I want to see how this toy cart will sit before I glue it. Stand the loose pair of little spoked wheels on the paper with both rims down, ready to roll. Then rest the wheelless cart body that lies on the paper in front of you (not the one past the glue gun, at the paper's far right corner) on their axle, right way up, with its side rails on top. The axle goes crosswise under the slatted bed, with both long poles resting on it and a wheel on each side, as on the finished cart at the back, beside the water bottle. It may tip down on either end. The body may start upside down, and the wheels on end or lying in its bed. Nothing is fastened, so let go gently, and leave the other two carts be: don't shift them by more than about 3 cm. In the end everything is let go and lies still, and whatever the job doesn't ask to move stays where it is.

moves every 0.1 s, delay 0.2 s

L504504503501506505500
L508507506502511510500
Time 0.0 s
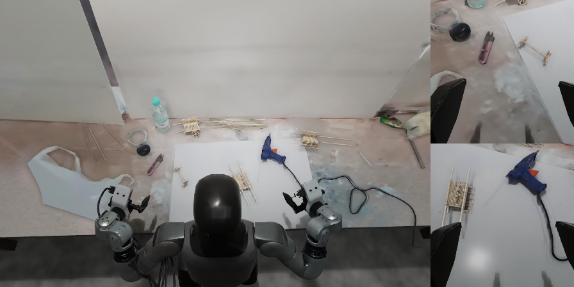C563 R573723319466558574592503540082e575721258 L438727318528557578594502465082e438727257

L506506505502510509500
L505507506502510511500
L506509507502512513500e499491489
L504507505501510511500e498489487
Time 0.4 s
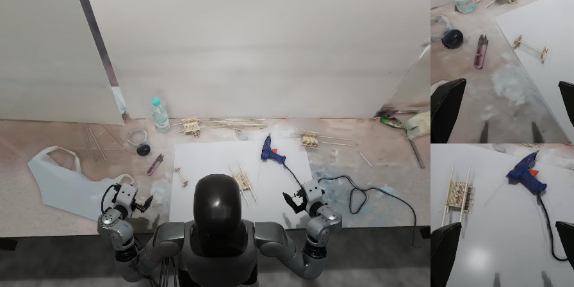C563 R573723319466558574592503540082e575721258 L440728319533557576589509455082e439727257

L509506506502512509493
L510505509504514511494
L507506506503511509500
L505507505502511511500e496491495
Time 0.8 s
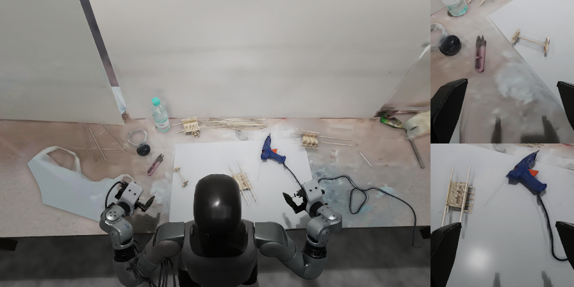C563 R573723319466558574592503540082e575721258 L442731321535559572580521444078e438725254

L506508506502512513500e494489495
L506506505502510510500
L508506507503511510494
L506508507503512513494
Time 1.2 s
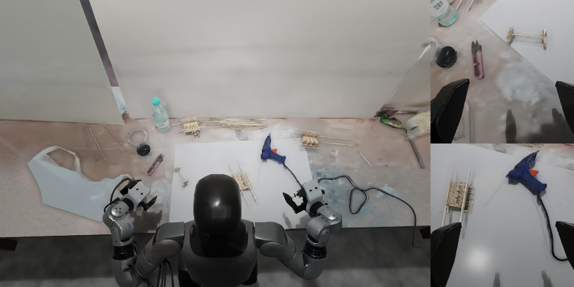C563 R573723319466558574592503540082e575721258 L445734323537562569568532434076e437723253

L504507505502510511500
L505507506502511511500
L506508507503513513500
L505506506503510511500
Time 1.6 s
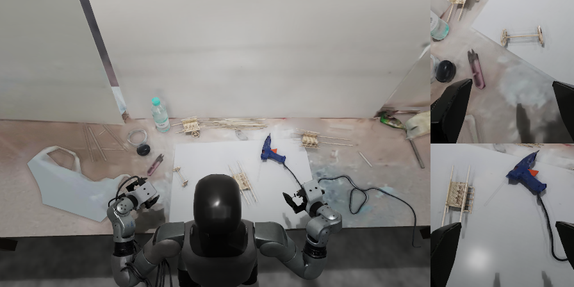C563 R573723319466558574592503540082e575721258 L447737325539564566555540427071e436722254

L505507506503510511495
L506507508503512512495
L505506506502510510500
L505506507503511511500
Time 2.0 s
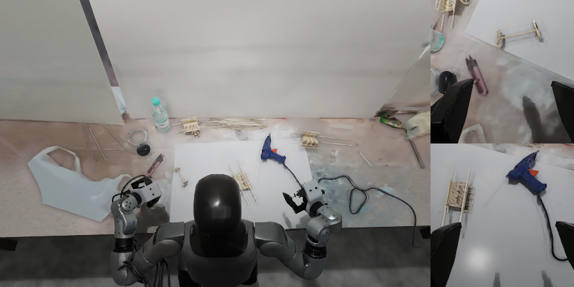C563 R573723319466558574592503540082e575721258 L449740326540568562540548422068e434721256

L507507508503513513500
L505505506503511511500e492492507
L506507506503511511495
L507507508504513512495
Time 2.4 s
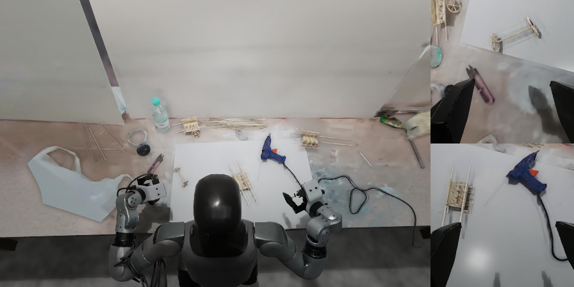C563 R573723319466558574592503540082e575721258 L451742329540571558522554419066e432720259

L505506506502510510500
L505506506503510511500
L506507507503512512500
L505505507503511510500
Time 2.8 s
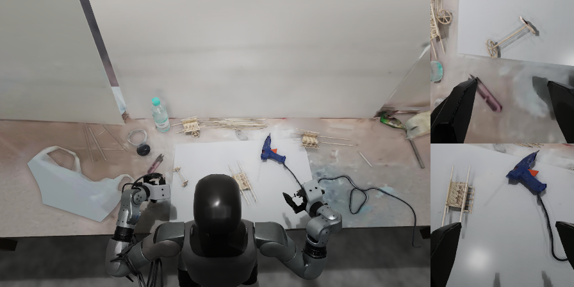C563 R573723319466558574592503540082e575721258 L453745330539574555505558418062e430717262

L505506507503511510495
L507507508504513512495
L505505507503510511500
L505506506503511511500
